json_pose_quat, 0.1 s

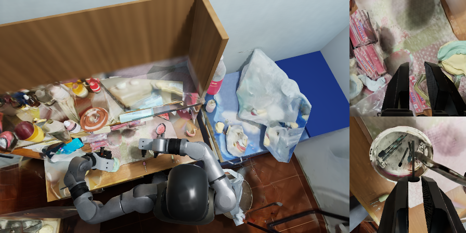R 211 127 78, 16 10 -98, 99 0 16, 12. L 143 336 120, 38 -36 -85, -90 9 -43, 15. Camera 45 49 1081, 30 1 -95, 9 -100 1
{"right": {"position": [0.211, 0.127, 0.078], "rotation": [0.023, 0.699, 0.708, 0.094], "gripper": 0.012}, "left": {"position": [0.143, 0.336, 0.120], "rotation": [0.032, -0.619, 0.737, -0.268], "gripper": 0.015}}

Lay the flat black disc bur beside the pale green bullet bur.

{"right": {"position": [0.207, 0.127, 0.080], "rotation": [0.016, 0.699, 0.709, 0.087], "gripper": 0.000}, "left": {"rotation": [0.032, -0.618, 0.738, -0.268], "gripper": 0.016}}
